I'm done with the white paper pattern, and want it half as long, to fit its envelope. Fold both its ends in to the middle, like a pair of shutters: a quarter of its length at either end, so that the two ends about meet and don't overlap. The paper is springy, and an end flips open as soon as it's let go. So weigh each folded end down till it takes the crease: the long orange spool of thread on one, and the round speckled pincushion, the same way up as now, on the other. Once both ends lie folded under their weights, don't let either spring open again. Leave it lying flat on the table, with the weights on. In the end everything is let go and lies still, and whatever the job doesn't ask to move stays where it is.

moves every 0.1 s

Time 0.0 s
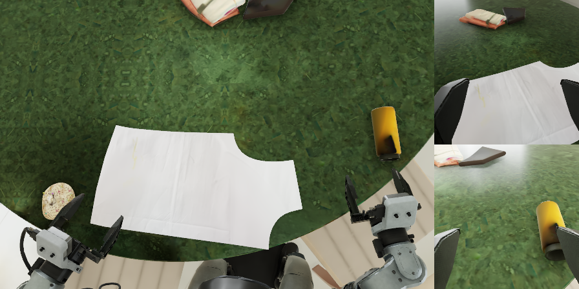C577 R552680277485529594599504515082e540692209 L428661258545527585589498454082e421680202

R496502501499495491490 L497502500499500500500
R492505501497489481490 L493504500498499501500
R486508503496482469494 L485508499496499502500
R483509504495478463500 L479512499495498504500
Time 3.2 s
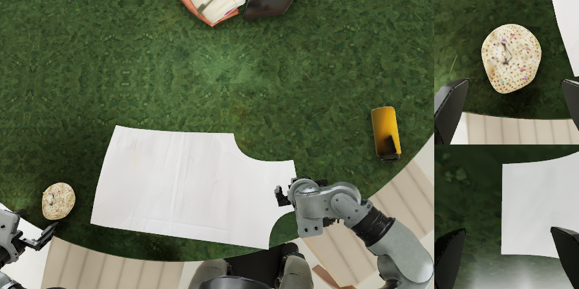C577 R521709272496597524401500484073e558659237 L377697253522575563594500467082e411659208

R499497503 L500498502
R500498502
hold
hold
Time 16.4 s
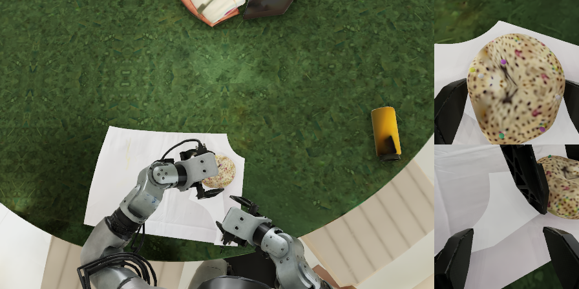C577 R480707259430556543549495587065e537693208 L476710280565574517524501403080e422674235

R516483499500502500523 L485479497
R529485504499507499511 L474467497503500502500
R541485508498511499500 L469462497507500504500
R553488514498516499500 L464466502520500511500
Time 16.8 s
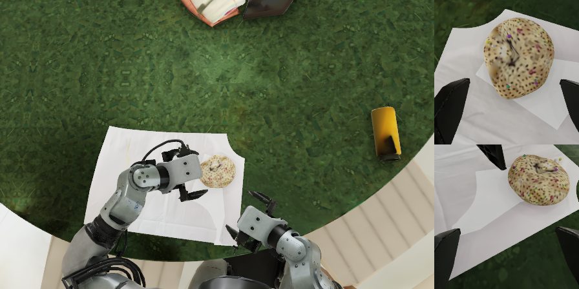C577 R490702260433557547556496583081e541692208 L466702279560577521525507403081e417667230

R557489516498518500500 L463471509531500517500
R559491517497519499500 L463472515540501521500
R560491518498520499500 L461469521545501524500
R560492517497520499500 L460467522545502525500
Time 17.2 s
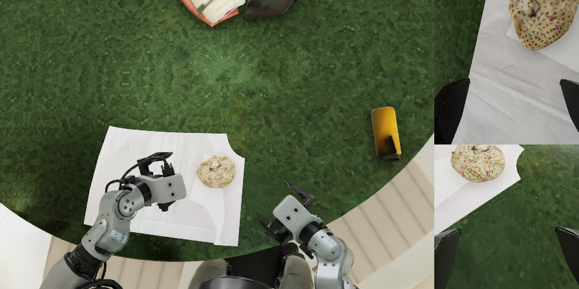C577 R509699266445559559572498569081e546691207 L452697280540577550518547414081e412661217

R561491517498520499500 L459466522545503526500
R561492517497520499500 L460473516537511529500
R562492517497520500500 L462480509529519533500
R562492517497520500500 L462487505521524537500
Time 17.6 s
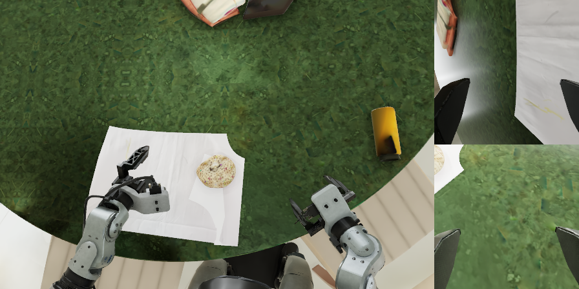C577 R528696271459561568585499552081e550688209 L439690283525563574484578439081e412660206

R563492517497520500500 L461492501517525538500
R563492516497521499500 L461495499515525539500
R563492516497521499500 L461497498514525538500
R563494516497521500500 L460498497513524538500
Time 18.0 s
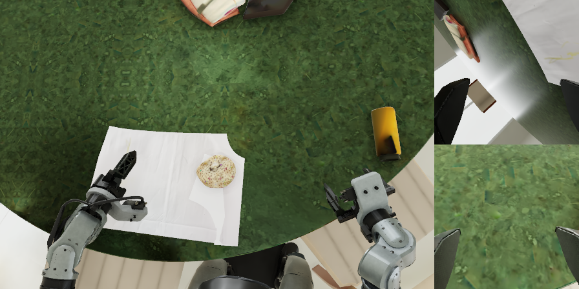C577 R546694277474564573594500533081e555685212 L427688283521559578435568466081e412657202

R563496516497521500500 L459499496512524539500
R563502518497520499500 L460504493509526537500
R563507519497519499500 L461510491505527536500
R553509516497516499500e499494517 L463517487500530535500
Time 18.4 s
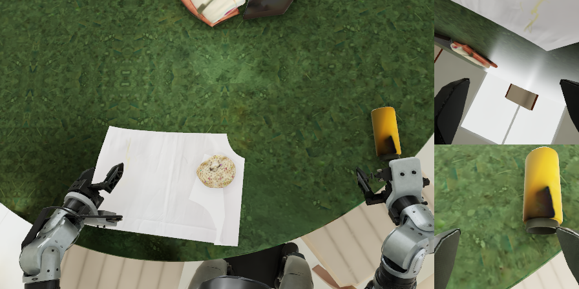C577 R564696284488567574599502514081e556682217 L416689281522559577407536499081e411654202

R544507511498513498500e498495515 L465520485497532534500
R528503505499508498500 L465522483495532534500
R517499502500505498500 L465524482495532534500
R508496501 L469526485490518524500e501474519
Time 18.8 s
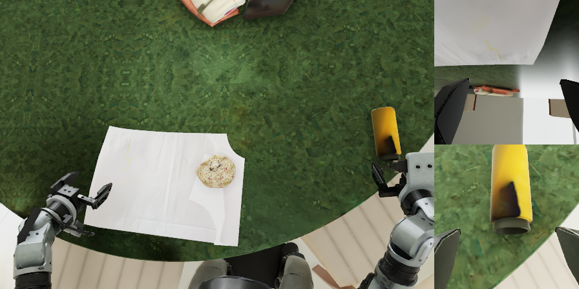C577 R571698286495568573600501506081e556681219 L406698275523574563406500534081e411648205

R506495501 L474526490487503515500
R506494501 L480522495487485504500
R506494501 L482523493486476499500
R505496501 L487516493490481497500
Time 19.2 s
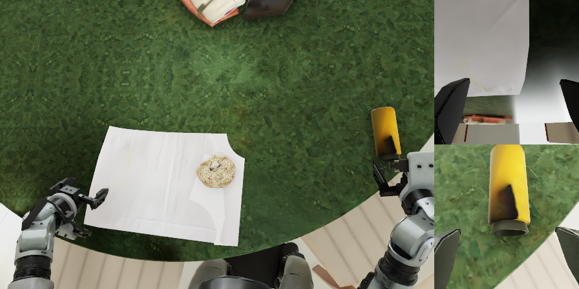C577 R572697286496568573600501505081e556681220 L401706273512584552403499525081e411644212

R504497500 L491508495495490498500e502495508
R503499500 L493503496498495500500e501495504
L495499501
L496496504503498500500
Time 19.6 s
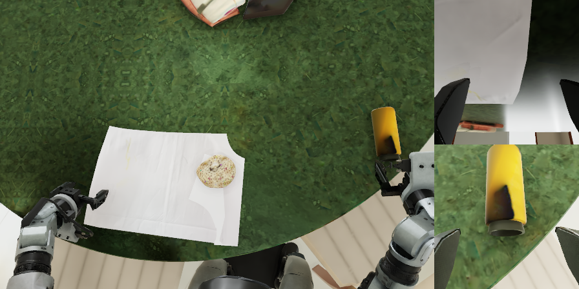C577 R573697286496568573600501504081e556681220 L400707271511586549402501520081e412643214

L496498502
L496499500
L497501498
L498501498
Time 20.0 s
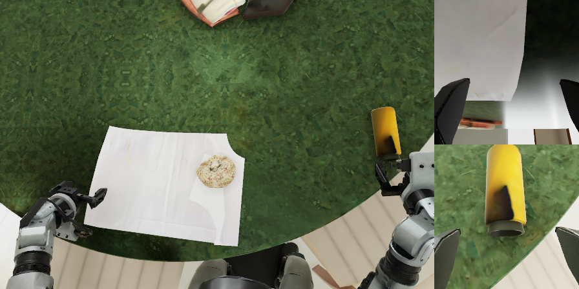C577 R573697286497568574600501504081e556681220 L399707272510585551402500519081e412643214

hold
hold
hold
hold
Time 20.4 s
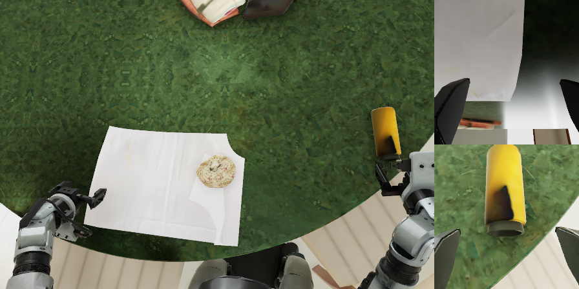C577 R573697286497568574600501504081e556681220 L399707272510585551402500519081e412643214

R499506506 L500503501500500500460
R499512512500499500500 L500505502500500500460
R498520518 L500509503499500500463
R498524521 L500510506500500500482
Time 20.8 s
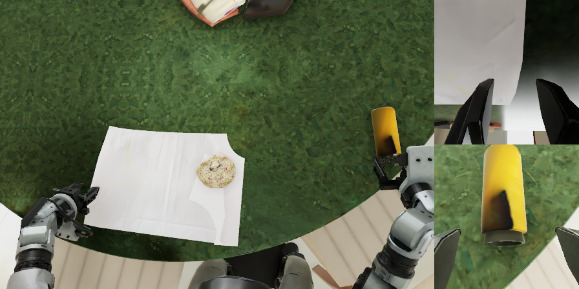C577 R573701290497568574600500504081e554681222 L399709272510586550402501519035e412643216

R497524521 L500510504500499500493
R497522520 L498509502
R496519516 L499506501
R495516514 L500504502
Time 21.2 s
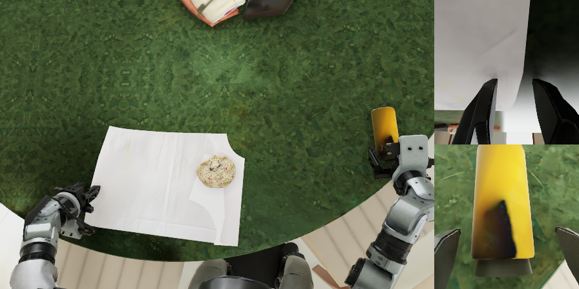C577 R573708296498568573600499504081e551681226 L399712273510586550402501518031e412643219

R495509509
R495504505
R495501503
R494500503
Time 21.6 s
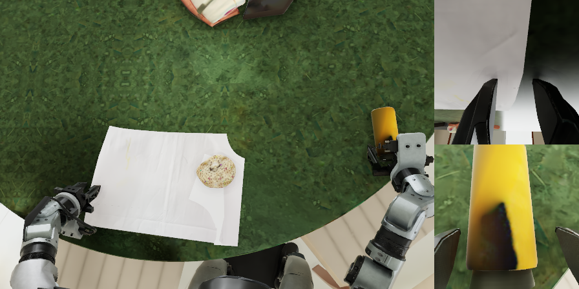C577 R573710297498568573600499504081e551680227 L399712273510585551402501518031e413643219

R494500502
R494499503
R496499502
R497499502
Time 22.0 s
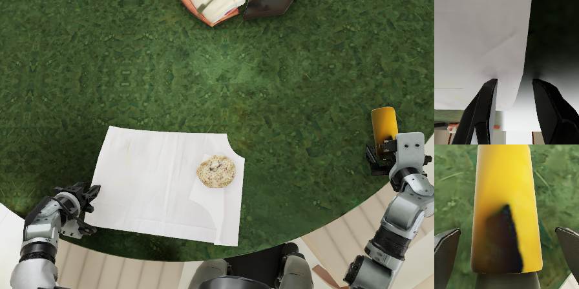C577 R573710298497568573600500504081e551680227 L399712273510585551402501518031e413643220

R498500501
hold
hold
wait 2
R500500500500500500460 L500500500500501501469
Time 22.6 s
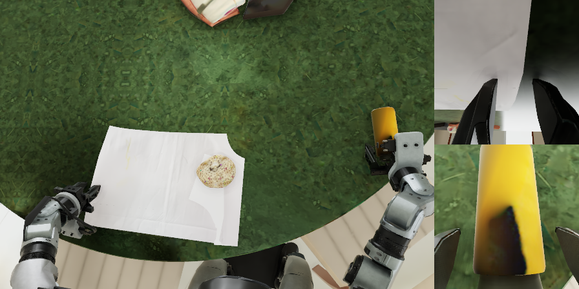C577 R572710298496568573600500505075e550680227 L399712274511585551402501518024e413643220

R500500500500500500460 L500500500500501501469
R500500500500500500460 L497500499499500501483
R500500500500500500460 L499501499499501500492
R500500500500500500460 L497496499499500503492
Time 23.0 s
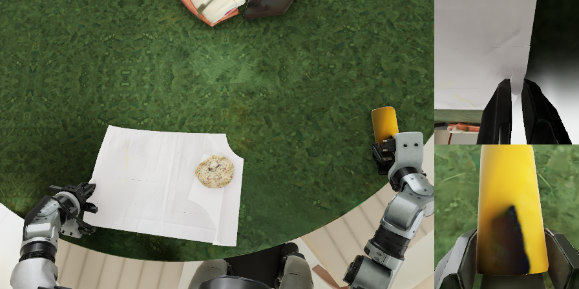C577 R572710298496568573600500505048e550680227 L398712274510585551402501518009e413643219

R500500500500500500460 L496492499500500505492
R500500500500500500460 L498486500500501507492
L502483503501502508492
R500496499 L504479503500501508492
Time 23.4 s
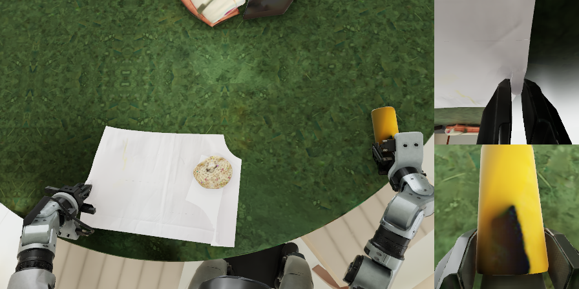C577 R572710298496568573600500505048e550680227 L398708273504586551402494517009e412643215

R499492499 L505476503500501508492
R497485498500499500490 L508472503500501508492
R497479497 L510469502501501507492
R488479494500494499490 L515467501500501506492
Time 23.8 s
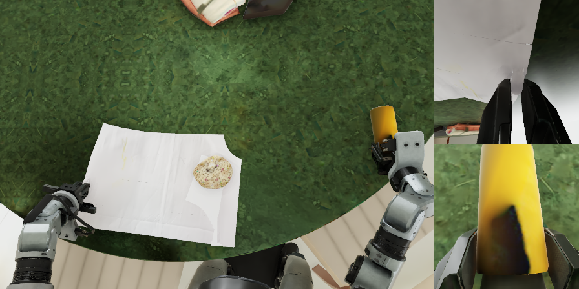C577 R570705297494568573600502507048e551680227 L400699273497587550402487516009e412642211

R480482491500489499490 L518466501500501505492e502489494
R469487487500484499490 L523466500499500503492e502489498
R464491484500481499490 L530465501500499499492
R459493484500479499490 L536466502500499492492
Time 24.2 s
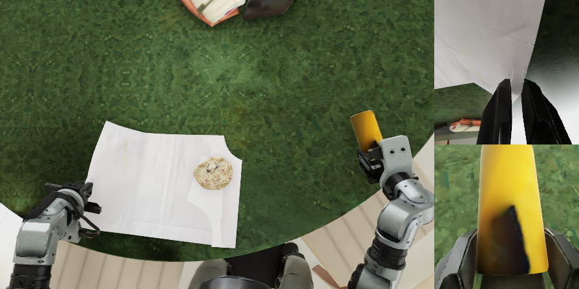C577 R559701293481568571597501526048e552682223 L407689272494588547402485515009e412639210

R459493484501479499490 L538471498498498488492
R458493484500479500490 L541477496497497483492
R458494483500479500490 L543481495497496480492
R459494483500479500490 L545488495498496479492
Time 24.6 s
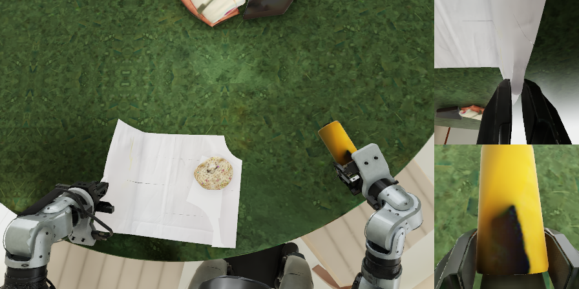C577 R546699288466568565588500547048e553683220 L418683271505590544401500511009e412639211

R459495482500479500490 L547493496498497479492
R460495482500479500490 L547500496499497480492
R460496482500479500490 L547505495499497480492
R460497482499479500490e507495499 L543512495500496481492
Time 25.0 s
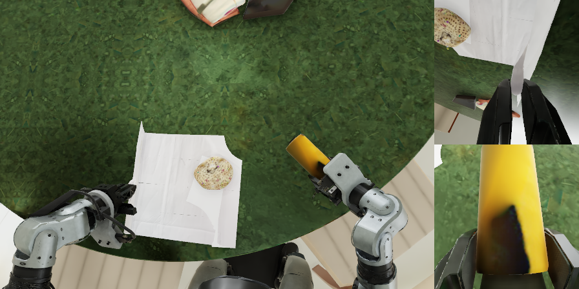C577 R529697281448567553571500570048e553683219 L436683269527586543404526507009e412638210

R460497482499479500490e507494501 L539515496500496481492
R460497482499479500490 L536519496500496480492
R459496483500480501490 L533521497500496480492
R471497487500485501490 L527523497501496482492
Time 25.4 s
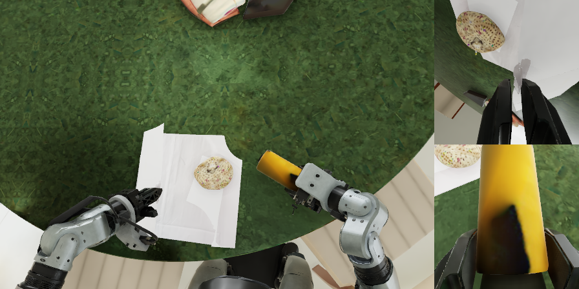C577 R516696275437568538551500586048e555681221 L447690268544578545412548503009e412639209

R478497491500489501490 L522524498501497484492
R490499496500495501490e503496503 L514516498501499490492
R496499499e504496502 L507507499501500495492
L503501499
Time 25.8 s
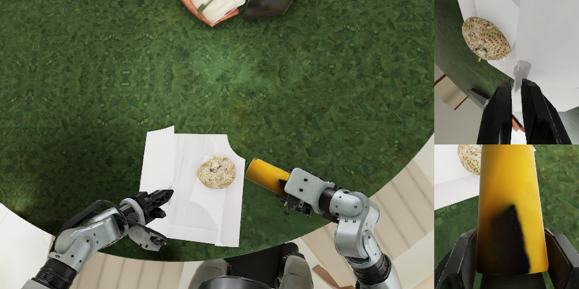C577 R511696272434568532544500590048e555681222 L451695268551572546418557501009e412640210

R501498501 L502500499
R502498502
R503498502 L502499499
R503499503
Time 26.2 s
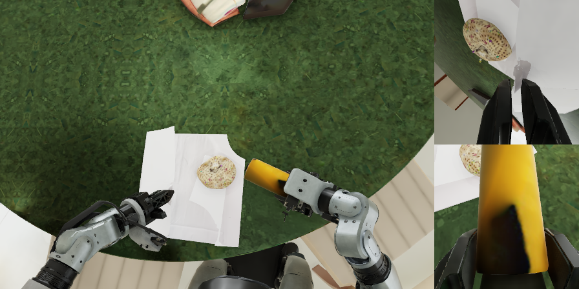C577 R511695272433567532544500590048e555681222 L452695268552572546418557502009e412640210

R503499502
R502500501
hold
hold
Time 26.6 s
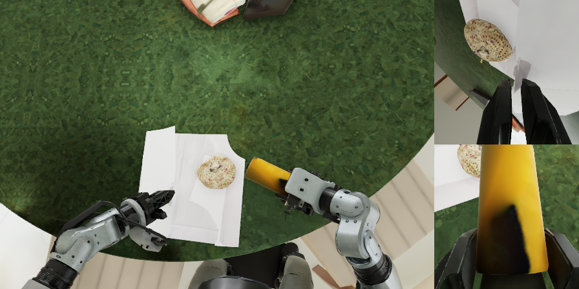C577 R511695273434567533545500589048e555680222 L452695268552572546418558502009e412640210

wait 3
L500500500500500500518
L500500500500500500518
L500500500500500500514
hold
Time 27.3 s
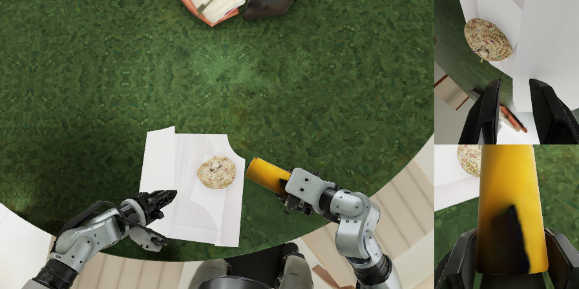C577 R512695273434567533545500589048e555681221 L452695268552572546418558502025e412640210

hold
hold
hold
L499506499499499501500
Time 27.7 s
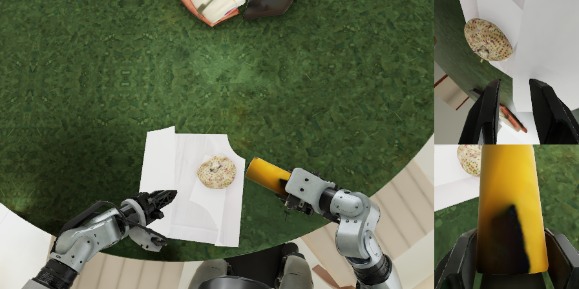C577 R512695273434567533545500589048e555681222 L452695268552572546418557502025e412640210

L498512498
R486498500500498500490 L497521495497498501500
R472497499500496500490 L496527491496498501500
R450495496499492500490 L492527486494497502500
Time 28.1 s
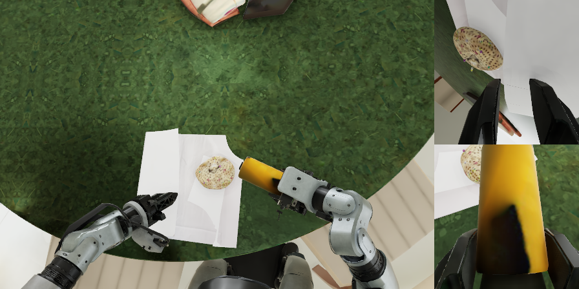C577 R506694273432566531542501591048e552680225 L451701266550574545418557498025e412640212

R437495494499490499490 L489525481494497503500
R430498496499490498490 L487518476493497503500
R431502498499492498490 L485512473493496503500
R433507503499495497490 L488507476494497502500
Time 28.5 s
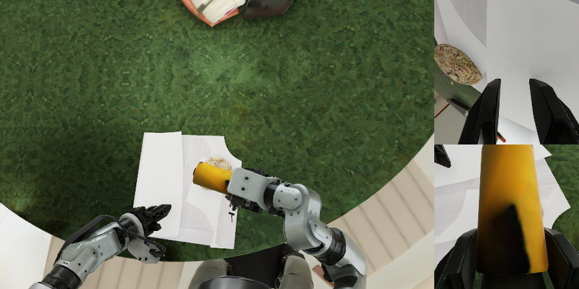C577 R481692272428566523531501595048e537679235 L446707259545578543416553490025e412639209

R433508506499497497490 L492506479494499501500
R435510508500497497490 L496504487496500501500
R438511508500498498490 L499503492
R452518508 L500502496
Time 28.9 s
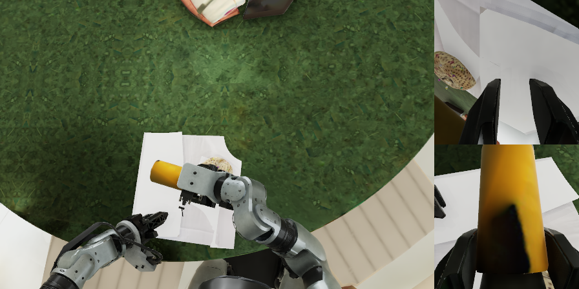C577 R458695273428567519528503596048e520677238 L444707256544580541416552488025e412639206

R464523507 L500502497
R477525507 L500502497
R480523504502498499490 L500502497
R486520501502498500490 L500502497
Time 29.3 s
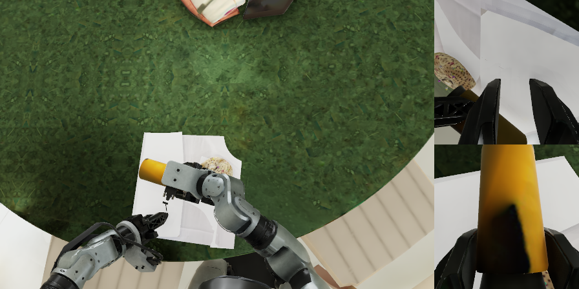C577 R452703275430568520530503595048e513677236 L444708255544580540415552488025e412639206

R490516499502498500490 L500501498
R492510498502498501490
R492507497502497500490
R492502496502497500490
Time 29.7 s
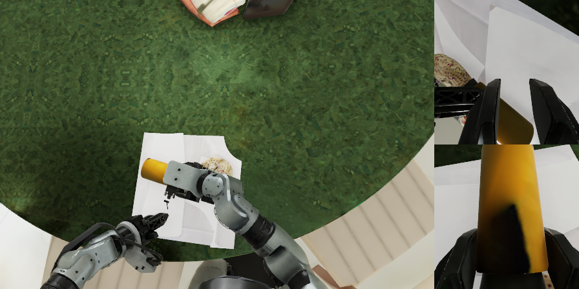C577 R451709277430568521530502595048e512678235 L444708255544581540415552488025e412639206

R492499495502497500490
R493498495502497500490
R493497495502497500490
R493497495502497500490
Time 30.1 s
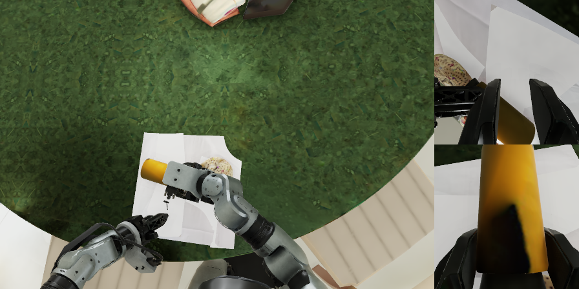C577 R450709276430568521530502595048e512678235 L444708255544581540415552488025e412639206

R493497495
R495497496
R496497498
R497497499
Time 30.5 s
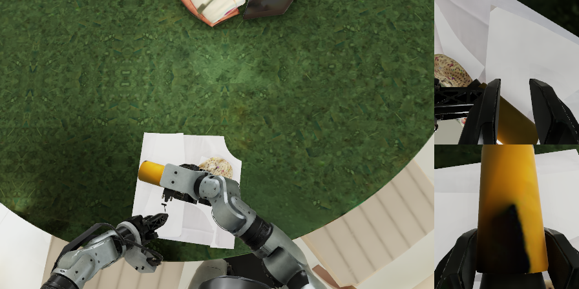C577 R449709276430568520528501596048e512678235 L444708255544581540415552488025e412639206

hold
hold
hold
R500500500500500501521
R500501500500500500521
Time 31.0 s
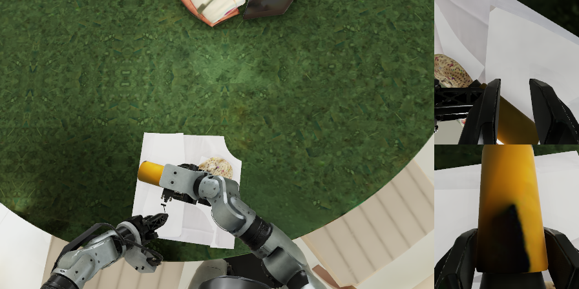C577 R449708275429567520528500596058e512678235 L444708255544581540415552488025e412639206

R500501500500500500518
R502503500
R507494499
R512485497
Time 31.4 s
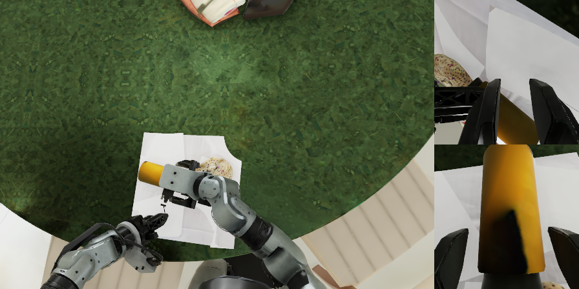C577 R449707275429567520527500596068e513678235 L444708255544581540415552488025e412638206

R521471494 L498495500
R528464492 L496489500
R544459487 L488479503
R554457483 L481472506
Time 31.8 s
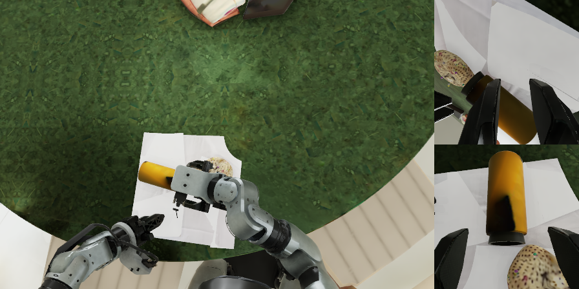C577 R461694273430568521527499596068e521677238 L442704255543581539415551488025e413637204

R566465481 L467468512
R569472480 L459467515
R563483483498500502500 L461472515
R553488487498500502500 L467478512
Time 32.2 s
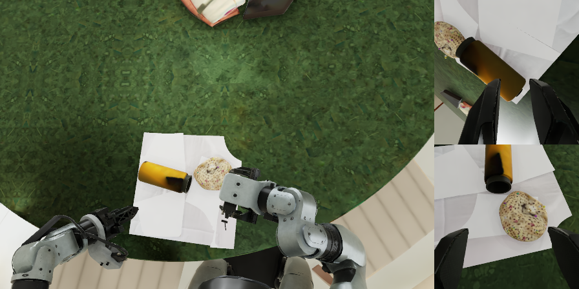C577 R482686268431569522528498596068e538675239 L431695258544581539416552488025e413636203

R530492493499500503500 L480487507
R514495499 L490494504
R504497501 L497497502
R504500502 L498498502
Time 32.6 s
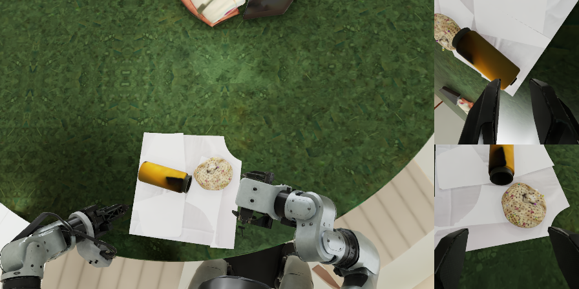C577 R488684266429567520526499597068e544675237 L426692259544581539415552487025e413636204

R504500503498503500500 L498498502
R505501503498503500500 L498499502
R504501503498503500500 L499499502
R503500502
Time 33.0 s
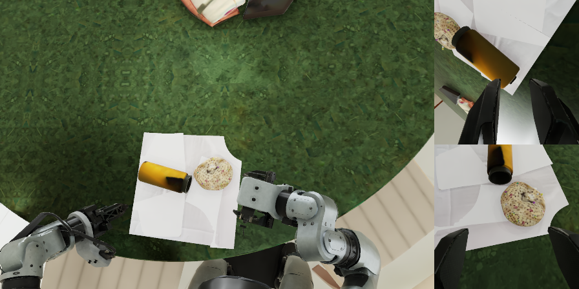C577 R489684266429567520528500596068e544675237 L426692259544581539415552487025e413636205

R502501501
hold
hold
hold
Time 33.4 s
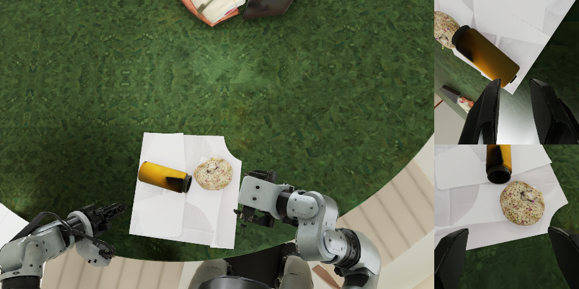C577 R489684266429567521528500596068e544675237 L426692259544581539415552488025e413636205

hold
hold
hold
hold
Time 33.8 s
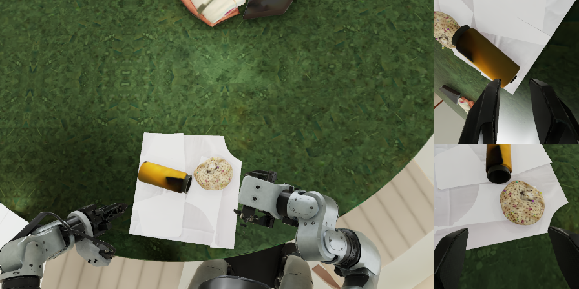C577 R490684266429567521528501596068e544675237 L426692259544581539415552488025e413636205

hold
hold
hold
hold
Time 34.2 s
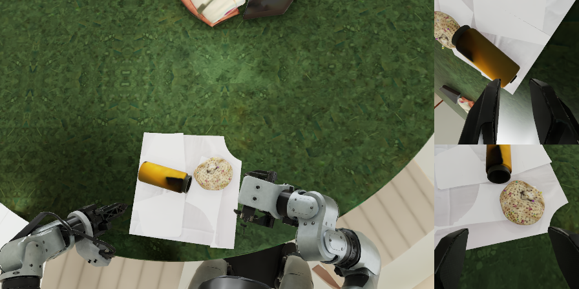C577 R490684266429567521528501596068e544675237 L426692260544581539415552488025e413636205

done
